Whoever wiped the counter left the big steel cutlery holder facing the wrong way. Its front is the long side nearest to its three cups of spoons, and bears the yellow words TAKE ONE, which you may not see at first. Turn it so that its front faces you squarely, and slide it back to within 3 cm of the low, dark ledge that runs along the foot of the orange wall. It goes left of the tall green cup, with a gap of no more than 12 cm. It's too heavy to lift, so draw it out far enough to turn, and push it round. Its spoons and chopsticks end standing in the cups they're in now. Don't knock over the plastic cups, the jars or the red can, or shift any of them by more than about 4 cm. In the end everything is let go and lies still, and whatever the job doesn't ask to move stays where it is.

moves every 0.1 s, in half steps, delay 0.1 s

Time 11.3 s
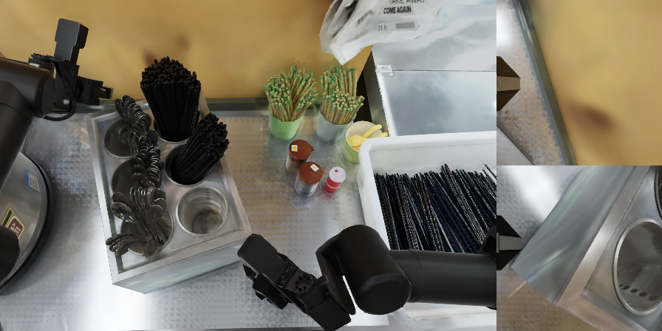C564 R502681280450579535558500582000e611628260 L416665380517582554595500470000e418597272

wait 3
R497500514 L501514488
R493500526 L503528476
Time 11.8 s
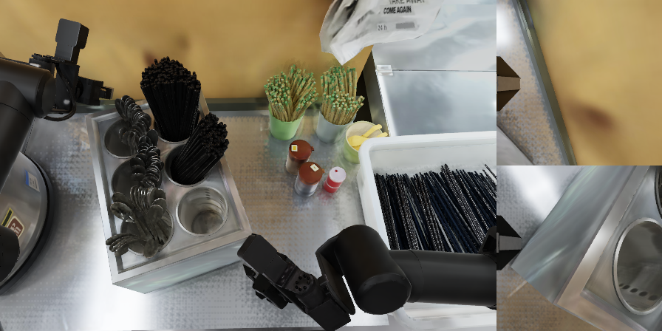C564 R502681280451580535558500582000e610628260 L416666380517582555595500470000e418597271

R492498531 L502524470
R493498524 L505508474
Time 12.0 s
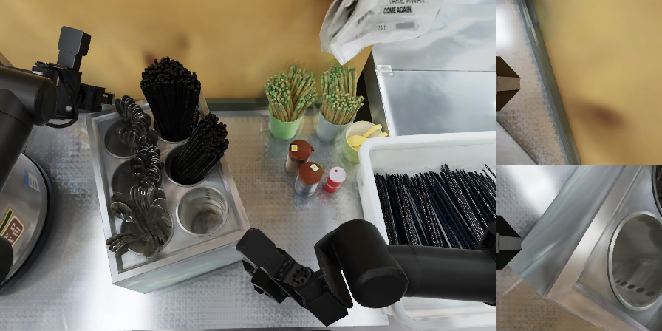C564 R501682283451580535558500582000e610627261 L417669377517582555595500470000e415599269

R495498520 L503500480
R495498518 L499504480
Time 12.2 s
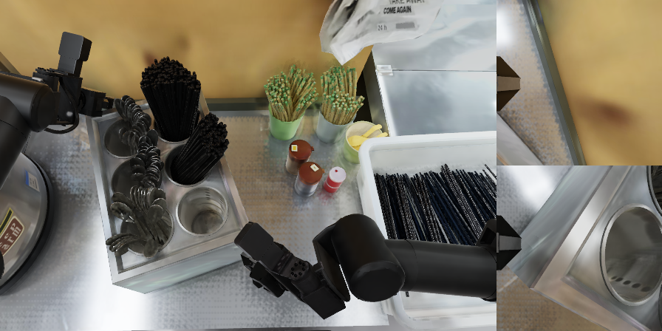C564 R500681285451580535558500581000e609627262 L417669375517582555595500470000e413600267

R499496516 L497510482
R501494514 L495512484
